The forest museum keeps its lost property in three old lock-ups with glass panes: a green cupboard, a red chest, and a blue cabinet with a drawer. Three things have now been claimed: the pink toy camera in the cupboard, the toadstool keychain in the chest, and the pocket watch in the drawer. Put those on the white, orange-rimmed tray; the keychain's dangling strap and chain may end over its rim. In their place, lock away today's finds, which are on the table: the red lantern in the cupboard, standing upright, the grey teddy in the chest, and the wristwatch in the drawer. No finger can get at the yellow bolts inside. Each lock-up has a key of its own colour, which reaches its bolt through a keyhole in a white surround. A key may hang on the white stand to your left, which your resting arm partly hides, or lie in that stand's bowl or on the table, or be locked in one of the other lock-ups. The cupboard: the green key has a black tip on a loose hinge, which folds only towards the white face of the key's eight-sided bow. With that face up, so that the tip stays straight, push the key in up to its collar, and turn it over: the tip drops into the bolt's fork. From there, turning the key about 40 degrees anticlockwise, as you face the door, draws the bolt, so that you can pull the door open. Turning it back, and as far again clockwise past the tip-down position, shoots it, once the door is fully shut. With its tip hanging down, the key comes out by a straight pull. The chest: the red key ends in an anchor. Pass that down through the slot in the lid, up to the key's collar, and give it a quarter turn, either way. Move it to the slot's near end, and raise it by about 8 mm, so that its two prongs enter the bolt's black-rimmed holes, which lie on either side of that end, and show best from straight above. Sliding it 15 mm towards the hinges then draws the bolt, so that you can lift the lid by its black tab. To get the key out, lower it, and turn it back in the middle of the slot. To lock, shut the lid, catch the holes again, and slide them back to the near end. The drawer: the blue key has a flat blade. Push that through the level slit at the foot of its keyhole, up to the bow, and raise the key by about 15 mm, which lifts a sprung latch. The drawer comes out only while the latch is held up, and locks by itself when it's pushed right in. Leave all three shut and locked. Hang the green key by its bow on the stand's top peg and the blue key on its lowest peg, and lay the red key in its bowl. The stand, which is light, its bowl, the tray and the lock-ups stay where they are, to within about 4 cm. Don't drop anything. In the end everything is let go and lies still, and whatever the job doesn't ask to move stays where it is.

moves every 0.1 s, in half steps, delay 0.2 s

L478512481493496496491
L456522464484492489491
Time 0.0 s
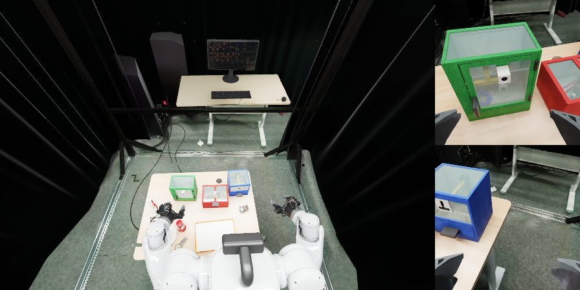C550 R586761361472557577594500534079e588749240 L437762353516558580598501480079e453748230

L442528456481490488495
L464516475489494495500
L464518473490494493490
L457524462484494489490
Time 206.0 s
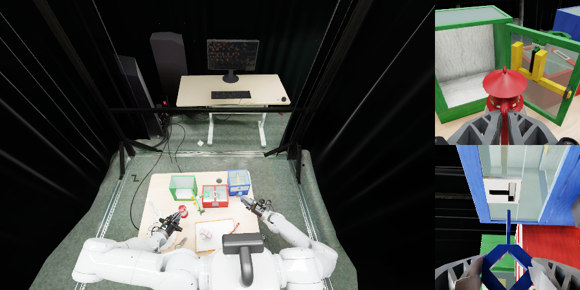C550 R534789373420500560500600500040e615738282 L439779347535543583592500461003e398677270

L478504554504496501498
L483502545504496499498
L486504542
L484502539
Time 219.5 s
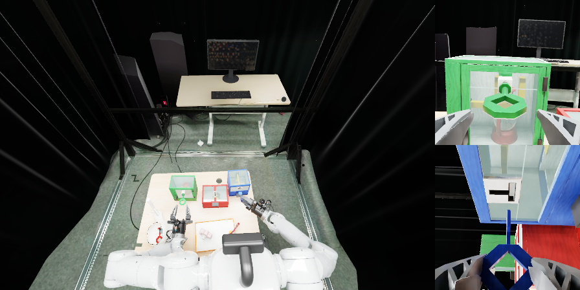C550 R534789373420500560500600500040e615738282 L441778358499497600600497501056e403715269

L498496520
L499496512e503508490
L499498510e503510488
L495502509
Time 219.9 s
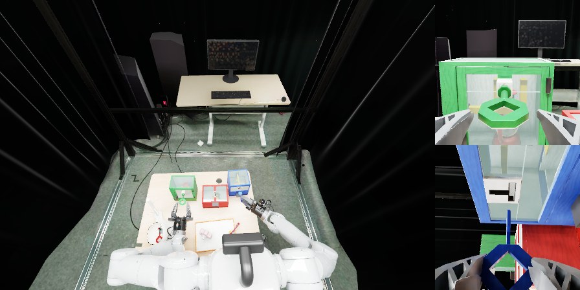C550 R534789373420500560500600500040e615738282 L441778362498496600600500502056e404716271

L497500512
L499498512
L501498513
L500498508
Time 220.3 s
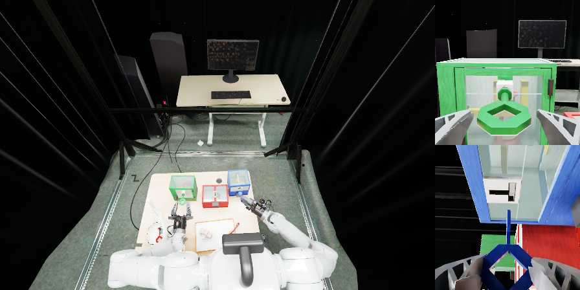C550 R534789373420500560500600500040e615738282 L441778364498496600600500502056e404717269

L498498506502498501460
L497500503502498501460
L498500501500500500460
L498500499500500500460
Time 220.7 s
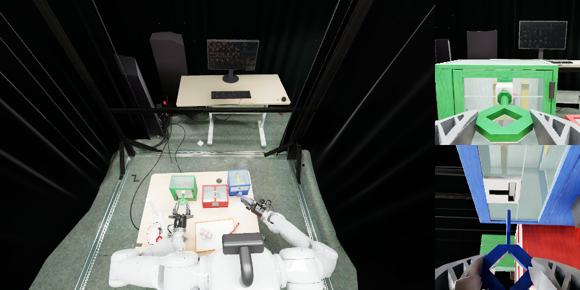C550 R534789373420500560500600500040e615738282 L441778365498496600600500502042e404718270

L498500499500500500460
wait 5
L499498502496502501490
L496498505493504502490
L498498506491504502490
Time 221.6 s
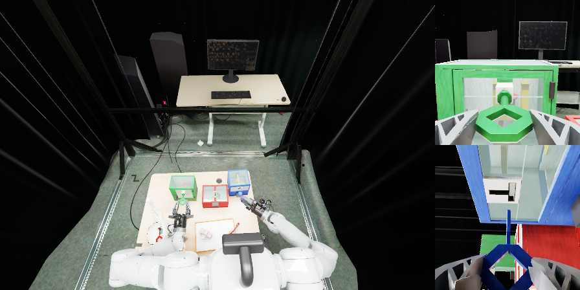C550 R534789373420500560500600500040e615738282 L441778366498496600600500502042e404718270

L498498506491504502490
L499498502495502544490
L498498501500500587490
L498498501501498596490
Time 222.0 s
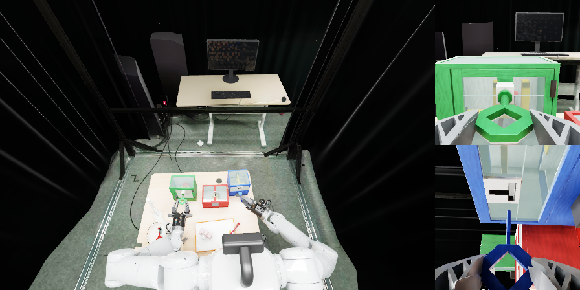C550 R534789373420500560500600500040e615738282 L440778366501502600599515499042e403714269

L499498502501498596490e503510488
L499498502499500554490e502508486
L499498502499500510490
hold
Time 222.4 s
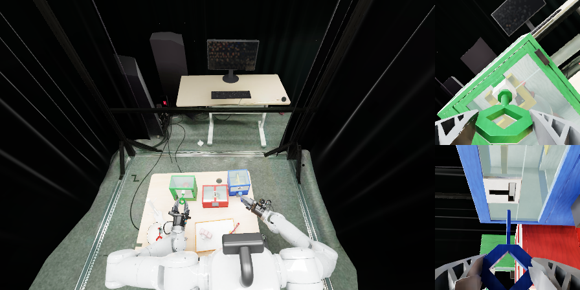C550 R534789373420500560500600500040e615738282 L440778366499502600574568499042e403715269

hold
L501498502500500456490
L503500503500500415490
L504498501501500404490
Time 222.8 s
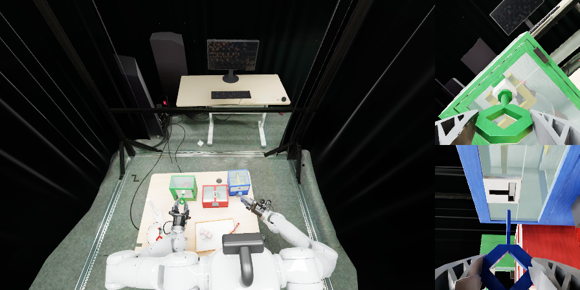C550 R534789373420500560500600500040e615738282 L440778366499502600577564499042e403715268

L504498501501500402490
L502498501501500446490
L501498502501500490490e503506490
Le503506490
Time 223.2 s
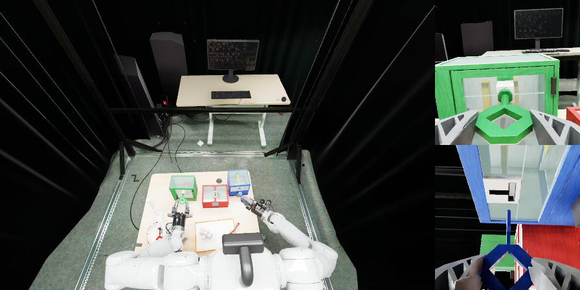C550 R534789373420500560500600500040e615738282 L440778366500502600600503499042e403715267

hold
hold
hold
L500498494
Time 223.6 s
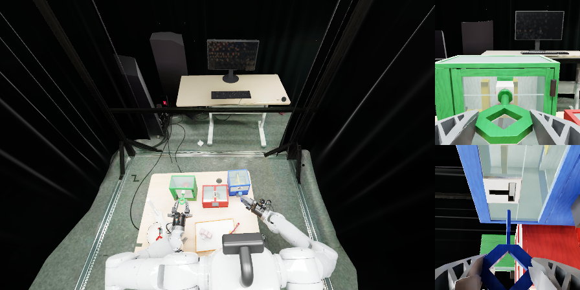C550 R534789373420500560500600500040e615738282 L440778366501502600600501499042e403715266

L501498484
L501498473
L500500471
L501500473
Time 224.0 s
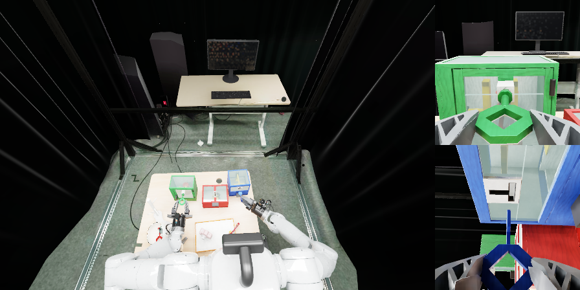C550 R534789373420500560500600500040e615738282 L440777364500502600600501500042e403715265

L501502484
L500502485
L500502485
L501502484e500502485
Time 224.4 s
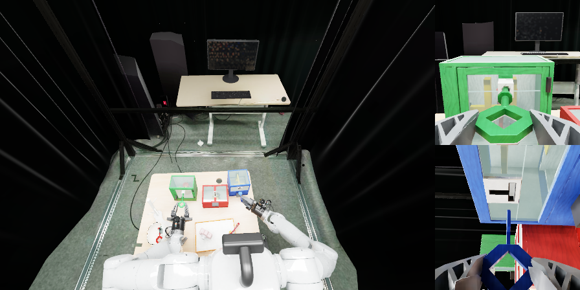C550 R534789373420500560500600500040e615738282 L440777361500502600600501500042e402714264

L500502485e501502484
L500502485
L501500488
L501500488
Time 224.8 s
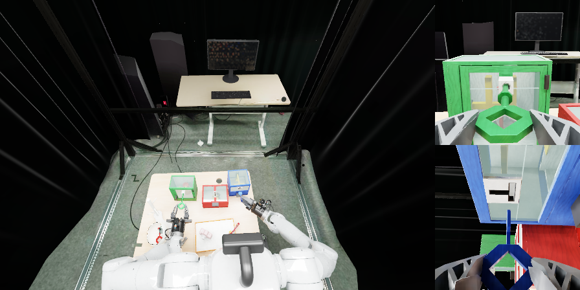C550 R534789373420500560500600500040e615738282 L440777358500502600600501499042e402714262

L500500492
hold
hold
hold
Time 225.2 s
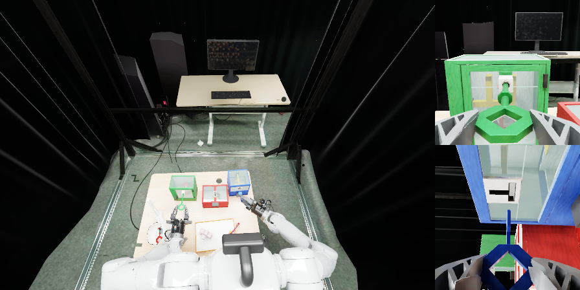C550 R534789373420500560500600500040e615738282 L440777357500502600600501500042e402713261

L500500471
L502500444
L500506429498502501490
L501504425496502501490
L499506452
L501500488482510503490
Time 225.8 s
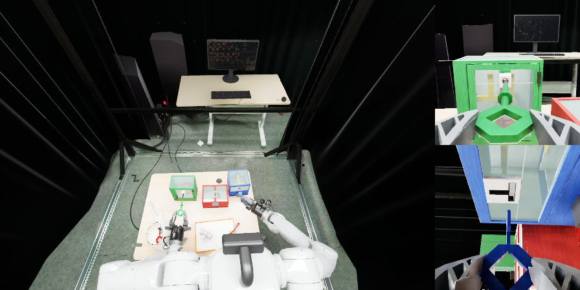C550 R534789373420500560500600500040e615738282 L440777346501501600600502499042e401710259

L500492508472518509490
L498482514472522511490
L500482515472522509490
L497480516472520511490
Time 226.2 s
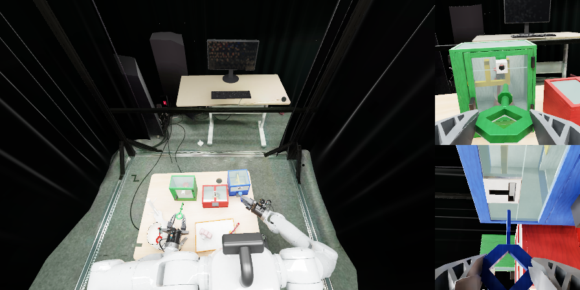C550 R534789373420500560500600500040e615738282 L440777343509517598599505490042e398698259

L499480518472522511490
L501478519474522509490
L496478520474520511490
L499480518472522511490e512430508
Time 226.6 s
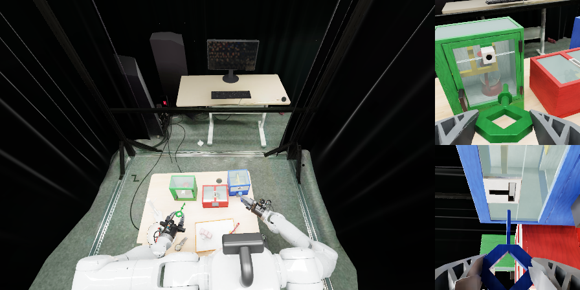C550 R534789373420500560500600500040e615738282 L440776345522540589596507473042e397680259

L498478520474522509490e512440510
L499482518474522511490
L494482519472522511490
L491478524474520511490
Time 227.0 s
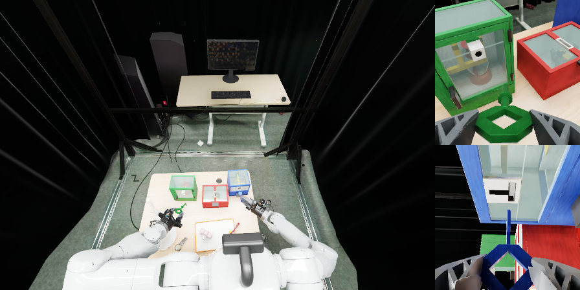C550 R534789373420500560500600500040e615738282 L439773347532560573590506456042e399668260

L491478524474520511490
L493480523474520511490
L493480525474520509490
L491482524474520511490
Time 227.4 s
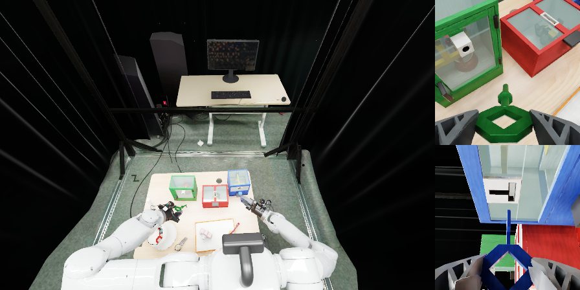C550 R534789373420500560500600500040e615738282 L438771350536580549580500440042e399667261

L483482529476518512490
L483484530482514511490
L478488527490504507490
L470488525485504510490e513436570
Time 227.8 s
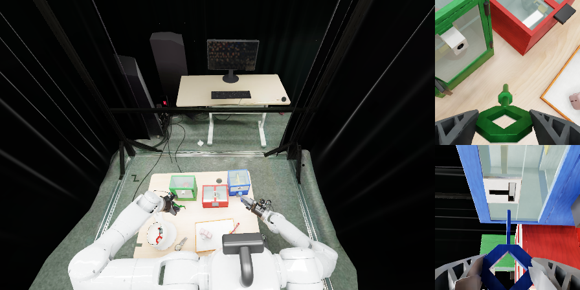C550 R534789373420500560500600500040e615738282 L436769352534590528571495430042e398674265

L449494527479510523490e529396602
L437498532480512527490
L455502518485506516490
L453502520489502518490
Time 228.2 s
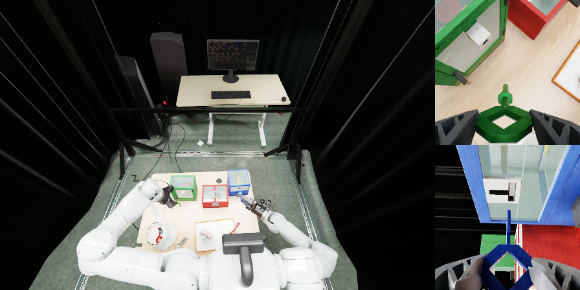C550 R534789373420500560500600500040e615738282 L427766358523596513567494426042e401668279

L439502524488504521490
L438498528489504522490
L437500523489502522490
L433502522487504523490
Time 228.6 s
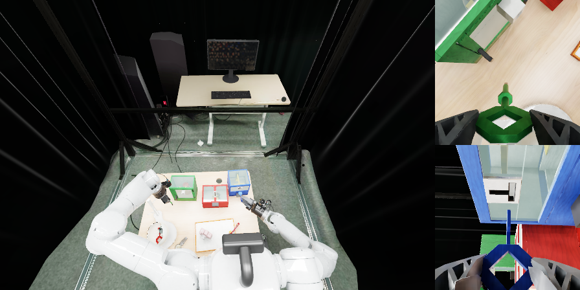C550 R534789373420500560500600500040e615738282 L416767363510599505566497425042e407662291

L449502517491502516490
L464512496496500507490
L467522478
L476518483
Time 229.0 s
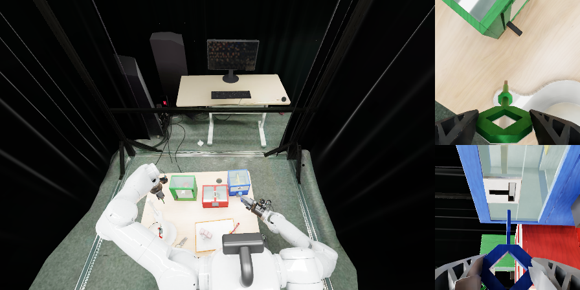C550 R534789373420500560500600500040e615738282 L407767366499600499564500423042e412661299

L483512487
L482512489
L480516484
L484514485
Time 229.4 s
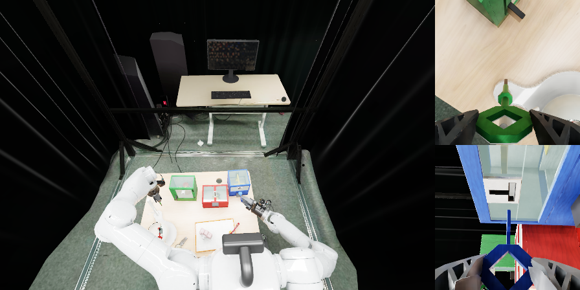C550 R534789373420500560500600500040e615738282 L402770363499600498564499423042e410662297

L485512487
L489510488
L490508491
L492508493
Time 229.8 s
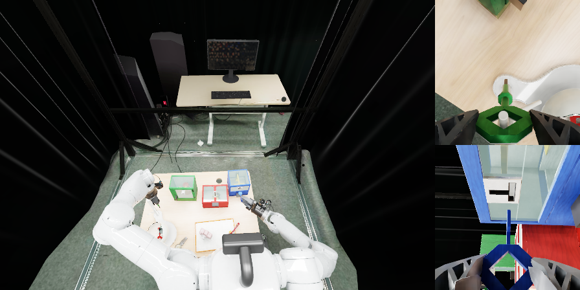C550 R534789373420500560500600500040e615738282 L399773360499600498564499423042e409663296

L493508494
L490508493e491510489
L490508493e491510489
L497504497
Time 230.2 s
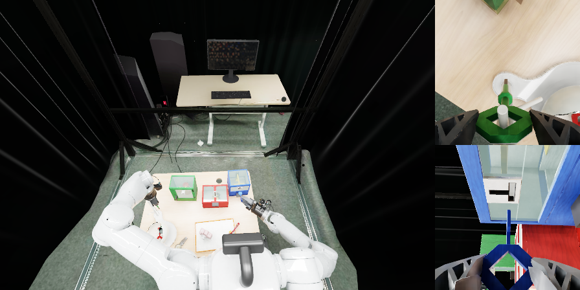C550 R534789373420500560500600500040e615738282 L398774359498600498564500423042e408664295

hold
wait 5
L500500500500500500514
L500500500500500500514
L500500500500500500512
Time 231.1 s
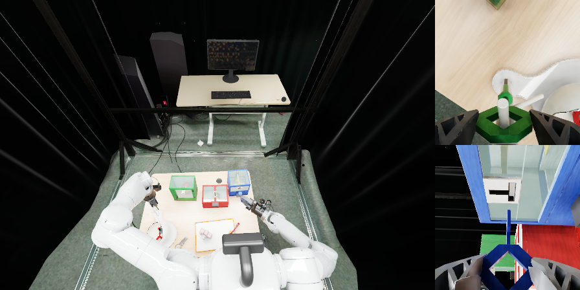C550 R534789373420500560500600500040e615738282 L397775358498600498564499424042e407665294

hold
hold
hold
hold
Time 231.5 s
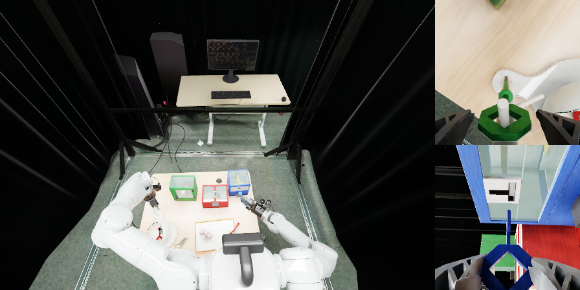C550 R534789373420500560500600500040e615738282 L397775358498600498564499423055e407665294

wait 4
L504468501
L507438504
L533440508509504498500
L555456503514506496500
L563470499512506493500
L565480498514508494500
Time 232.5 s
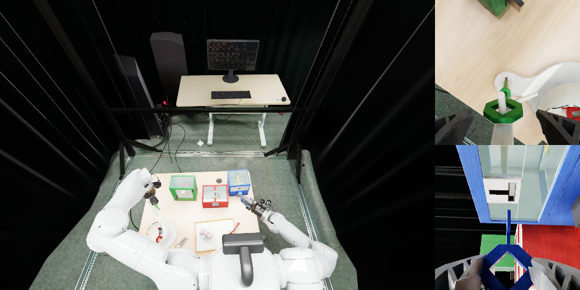C550 R534789373420500560500600500040e615738282 L401765359499600501564502423055e407661289

L573490494517510492500
L578494491519510491500
L552494494512506495500e482526461
L554494493512506495500
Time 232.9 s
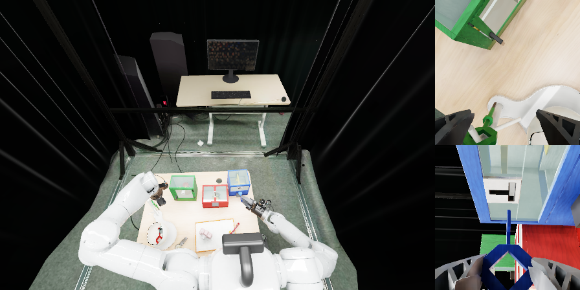C550 R534789373420500560500600500040e615738282 L416761359505599515559509420055e403663279

L570492497519508493500
L581492492520510489500
L554494493512508493500
L554494495512508493500
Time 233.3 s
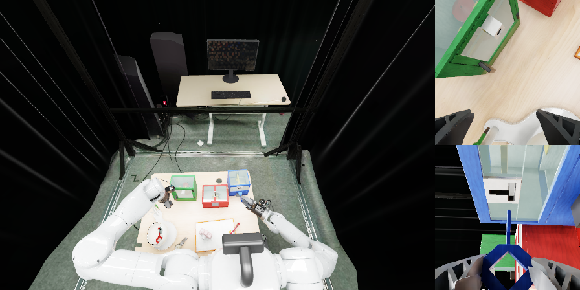C550 R534789373420500560500600500040e615738282 L426760358509597524557515419055e399669271

L564494496516508494500
L578494489519510491500e493534473
L554494493512506493500e499512483
L554496493512506495500
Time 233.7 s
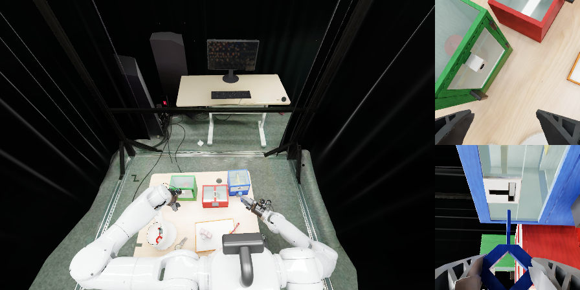C550 R534789373420500560500600500040e615738282 L438759357515593534553522418055e397677266

L566494496518508495500
L581496488519512493500
L548498491510508495500
L550502492509506496500
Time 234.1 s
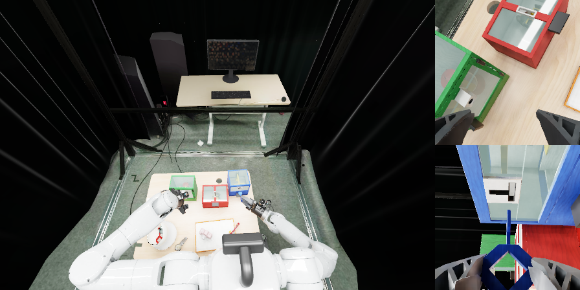C550 R534789373420500560500600500040e615738282 L451758357520587544550530419055e397680263

L565502500517508499500
L581504494518512495500
L578506498520510495500e510600495
L576512497519510499500
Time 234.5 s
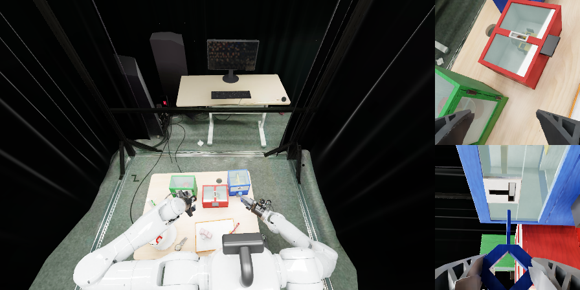C550 R534789373420500560500600500040e615738282 L462758357524582552546538420055e397689262

L576512495515510498500
L573514500516512501494
L574518505518512503494
L566520501515510504500
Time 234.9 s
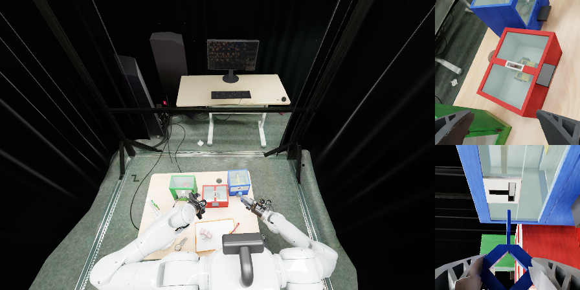C550 R534789373420500560500600500040e615738282 L476760358527573562540550423054e400708263

L565522504515510506495
L568528511518510509495
L560530509515510506500
L557536510514510510495
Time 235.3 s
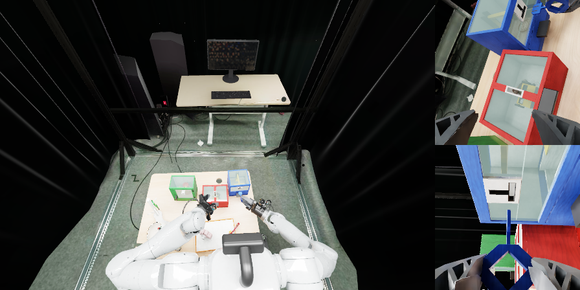C550 R534789373420500560500600500040e615738282 L490764361528564572531565430046e407722269

L555538518516510515495
L554538514515510513500
L549538516515508515494e544544521
L553544519516508517494e550548521
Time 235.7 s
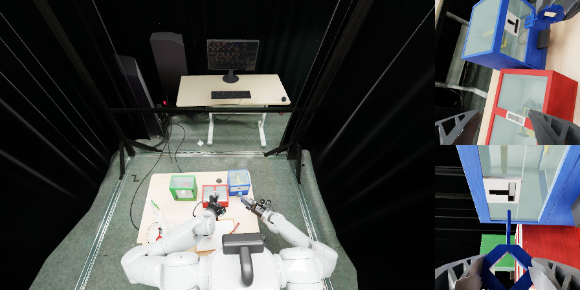C550 R534789373420500560500600500040e615738282 L500769364528558576521574436041e414731274

L551544517515508515500
L549544518516508517494
L550542521516508517494
L547542518515508515500e550534508
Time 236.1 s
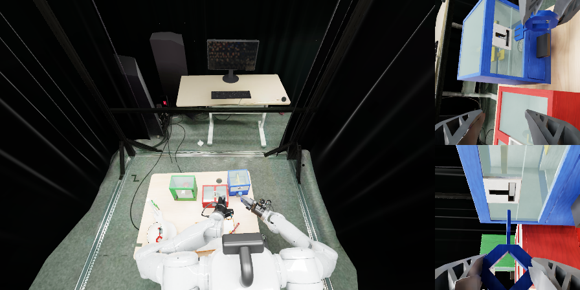C550 R534789373420500560500600500040e615738282 L511778369525550583507584447033e424740279

L526526510510504509500e534526491
L520528504504502507494
L522520511508504509494
L522520509508504509500
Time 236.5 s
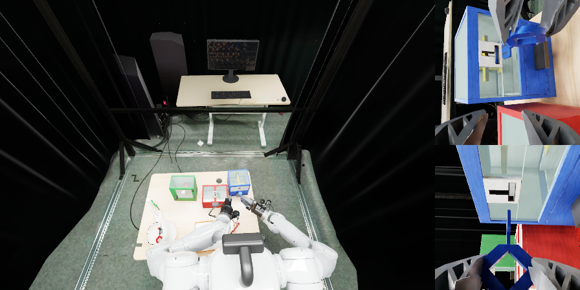C550 R534789373420500560500600500040e615738282 L518783372525545586499589454029e431745281

L517516507507502506500e527520487
L515512506505502506500e527520479
L510516503
L507510504501500502500
